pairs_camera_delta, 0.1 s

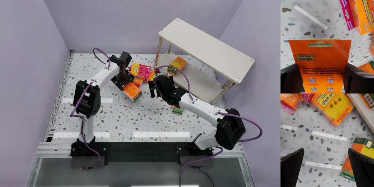R 124 -28 934, -9 -38 92, 97 -24 0, 86. L -80 -43 988, 5 33 94, 73 -65 19, 65. Camera 962, 3 -47 -88

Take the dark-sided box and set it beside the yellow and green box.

R: position x=-27 y=+26 z=-19 rotation rx=+0.4 ry=-8.6 rz=-14.7 grip=+1 | L: position x=+41 y=+12 z=-12 rotation rx=-3.6 ry=-1.3 rz=-6.7 grip=-4
